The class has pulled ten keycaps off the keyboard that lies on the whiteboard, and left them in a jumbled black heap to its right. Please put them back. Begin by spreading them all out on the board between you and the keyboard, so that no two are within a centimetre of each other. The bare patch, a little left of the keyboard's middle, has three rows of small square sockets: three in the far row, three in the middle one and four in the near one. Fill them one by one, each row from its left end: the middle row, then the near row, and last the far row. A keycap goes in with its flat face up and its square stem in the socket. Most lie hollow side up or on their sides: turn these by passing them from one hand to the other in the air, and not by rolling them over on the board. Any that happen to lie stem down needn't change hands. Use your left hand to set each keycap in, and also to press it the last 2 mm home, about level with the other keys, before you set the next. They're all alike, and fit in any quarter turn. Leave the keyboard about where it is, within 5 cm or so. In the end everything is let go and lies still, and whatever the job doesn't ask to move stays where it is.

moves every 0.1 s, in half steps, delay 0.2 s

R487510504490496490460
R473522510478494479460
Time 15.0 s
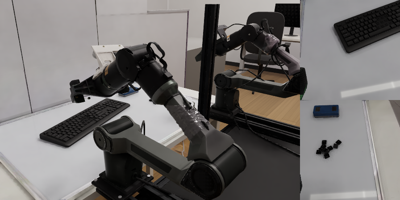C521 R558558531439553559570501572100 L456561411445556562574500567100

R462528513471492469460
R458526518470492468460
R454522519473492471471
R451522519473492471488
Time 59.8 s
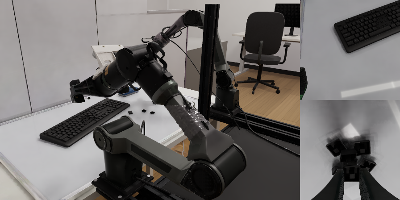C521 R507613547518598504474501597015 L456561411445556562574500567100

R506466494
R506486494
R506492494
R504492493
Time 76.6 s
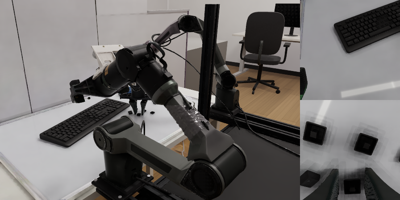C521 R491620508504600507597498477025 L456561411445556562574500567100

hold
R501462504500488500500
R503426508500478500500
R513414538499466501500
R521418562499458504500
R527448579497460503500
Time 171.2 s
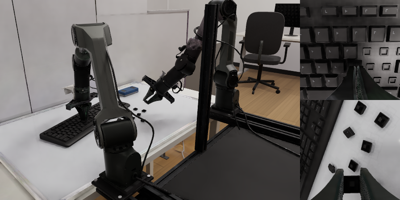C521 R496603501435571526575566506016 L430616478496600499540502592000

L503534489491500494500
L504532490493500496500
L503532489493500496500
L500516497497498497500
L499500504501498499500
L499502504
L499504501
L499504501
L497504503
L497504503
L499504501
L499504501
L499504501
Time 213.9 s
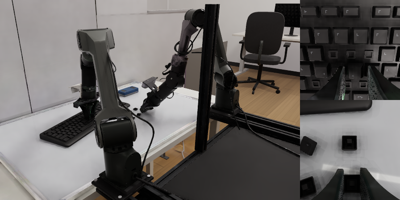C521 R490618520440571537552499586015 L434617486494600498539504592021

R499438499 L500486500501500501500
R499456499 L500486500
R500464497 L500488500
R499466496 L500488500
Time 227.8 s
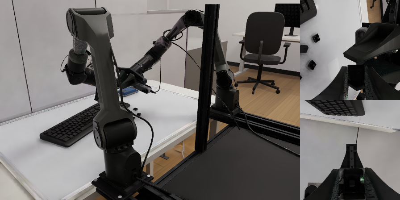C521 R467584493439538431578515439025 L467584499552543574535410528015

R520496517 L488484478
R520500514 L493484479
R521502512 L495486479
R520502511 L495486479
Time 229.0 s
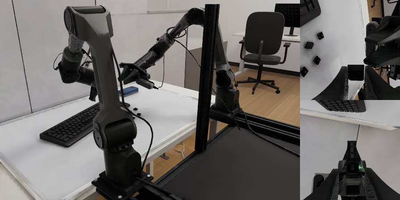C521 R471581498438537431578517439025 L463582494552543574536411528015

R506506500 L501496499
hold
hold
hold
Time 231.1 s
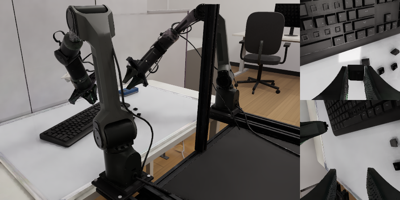C521 R473588502440558445543581539030 L442598480521590538543456579015

R510534510552502501500 L456542499466486520490
R510532510552500501500 L460544498465486519490
R510530513552500503500 L466546498465488519504
R510528513552498506500 L472548498465488519500
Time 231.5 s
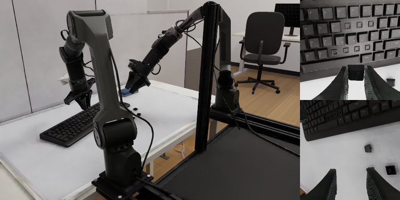C521 R476593504441572463544567560030 L434604477508597521540478589015

R509528514552496509500 L486540500475492515490
R507528513551496511500 L497530503483496512490
R507526513551494513500 L504520507493500507504
R507526513551490513500 L504514510
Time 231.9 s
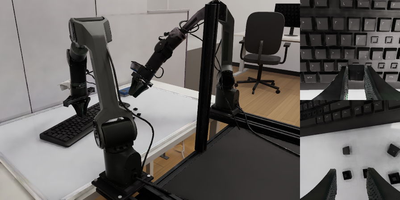C521 R479597505441579481541549577030 L430610474499600503536498593015

R506524514551488516500 L504514510501502504490
R504524513550486518500 L504516510
R503528511547484520500 L507518507500504503504
R502530507544482521500 L507518510
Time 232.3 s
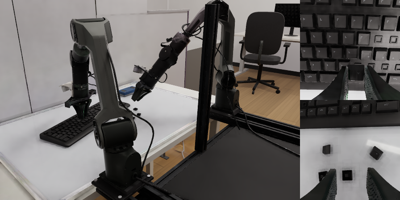C521 R482602506438579498534529590030 L431611474497600500535501594015

R497518503531486516500 L503516511500504503490
R493514502523490514500 L503514511
R492512503514492511500 L503514511503504503504
R493516502513494510500 L502512513
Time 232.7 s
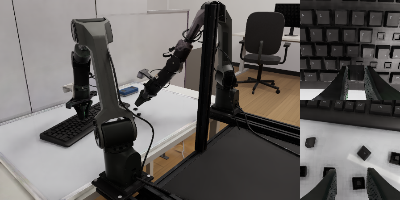C521 R483606508433573508524512596030 L431612473497600499536502593015

R494516500510494510500 L503512511503502503490
R493514499511494508500 L503510511
R493512499510494510500 L503510511503502503504
R493512499510494510500 L502512513
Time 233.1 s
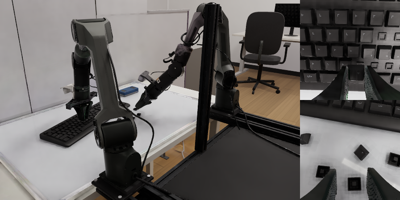C521 R484609508430571510521507598030 L432613473496600499536503593015

R493506499507496507500 L502510513503504503490
R491500497506496506500 L502508510
R491498497503498506500 L503506506500502500504
R491498497503498506500 L500504503
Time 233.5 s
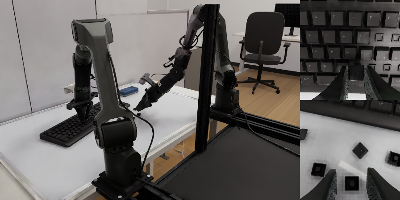C521 R484611509429569511519504598030 L432614474495600499537502593015

R491496497503498506500 L499502501500500500490
R493496496503498506500
R494498497 L499498501500500500504
R496500499
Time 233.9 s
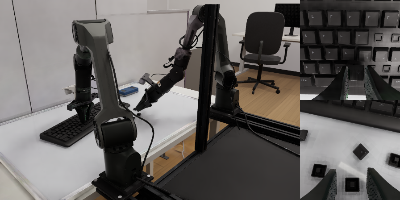C521 R483611508428569511519503598030 L432615474495600499537503593015

L499498501500500500490
hold
L499498501500500500504
hold
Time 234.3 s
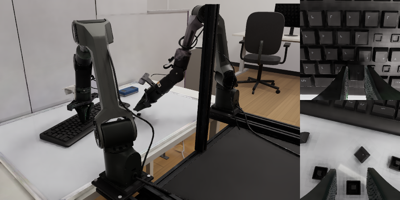C521 R483610508427567512518503598030 L432615474495600499537502593015

L500498500500500500490
hold
L501500499500500500504
R501514501501500493500 L501502499
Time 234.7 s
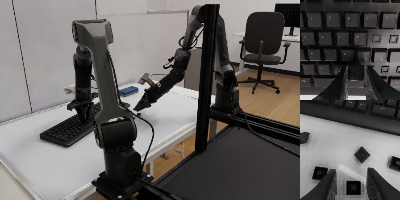C521 R483610508427567512518503598030 L432615475495600500537502593015

R501528501501500490500 L501504499500500500490
R501528501501498490500 L503504497
R497526503501500493500 L503506497499500501504
R493520502 L503508497
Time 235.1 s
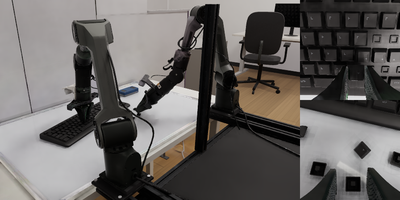C521 R484613508429570512517501598030 L432615475495600500537502593015

R492518500 L503508497499502501490
R490512502500502500500 L504508496
R487502502 L504510496500502500504
R487496502 L507512496
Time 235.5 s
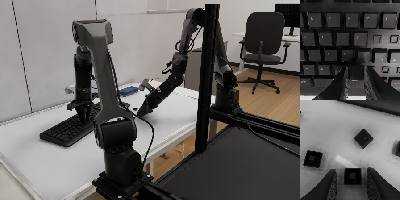C521 R485618508432573512517500599030 L432615475495600499538503593015

R489494503 L507512496499502501490
R490494502 L507512496
R490494502 L507512496499502501504
R492496503 L506512497
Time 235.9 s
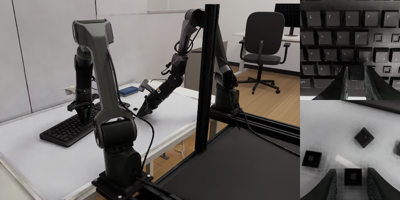C521 R484618508432573512517500599030 L432615474494600499538503592015

R494498503 L506512497500502500490
L506512497
L506510497500500500504
L506508497
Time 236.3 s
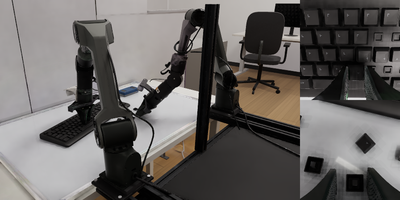C521 R483618508431572512517500599030 L432616474494600499539503592015

L504508496499500499490
L504508496
L504506496499502501504
L503504497
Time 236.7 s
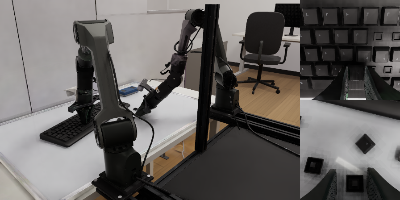C521 R483618508431572512517500598030 L433617474494600499539503592015

L501502499500500500490
hold
L500500500500500500504
R503500500499500499480 L500500500500500500514
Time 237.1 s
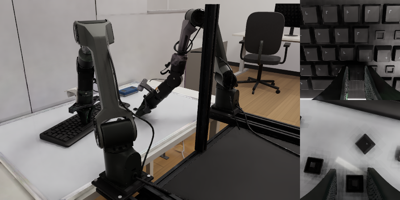C521 R483618508431572512517500599030 L433617474494600498540504592015

R501500499499500499480 L500500500500500500507
R500500500500500500489
R501500501500500500494
R501500501500500500494
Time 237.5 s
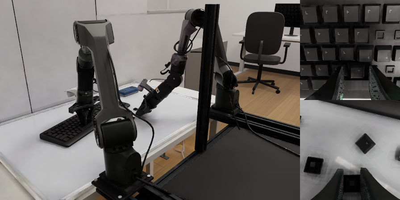C521 R483618508431572512517500599016 L433617474494600498540504592023

R501500501500500500494
R501500501500500500504
R501472501 L500494500
R501450501 L500490500503500500500
R500438500 L501486499
R499456499 L500486500
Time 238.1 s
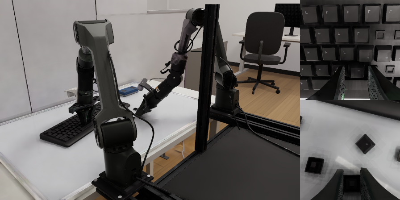C521 R483616508432572512517500599016 L433617474494600498540504592022

R497462497 L499486501
R499464496 L499488501
R497462494 L499488501
R496464496 L499488501
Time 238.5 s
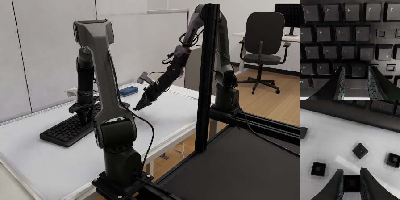C521 R484609509432573512518500598016 L433617473494600498540504592022

R496470496 L499488501
R496474496 L499492501
R496474496 L500496500
R494474494
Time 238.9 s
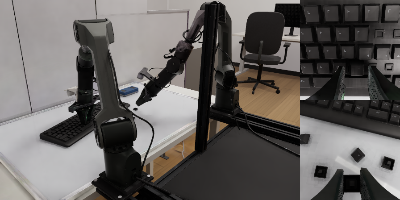C521 R484605509432573513518500598016 L433616474493600499540503592022

R494476494
R494482494
R496486493
R496490493
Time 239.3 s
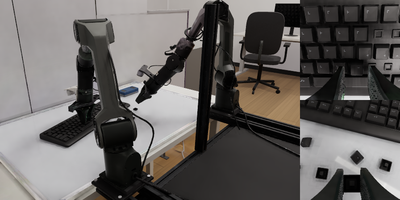C521 R483602509432573513519500598016 L433616474493600500540503592022

R496490493
R496490493
R496492493
R496494493
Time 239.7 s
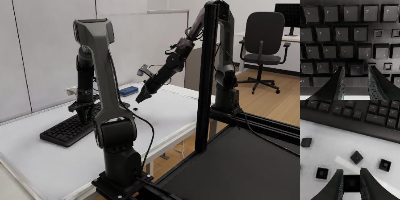C521 R483602509432573513519500598016 L433616474493600500540503592022

R499496496
R499496499
hold
hold
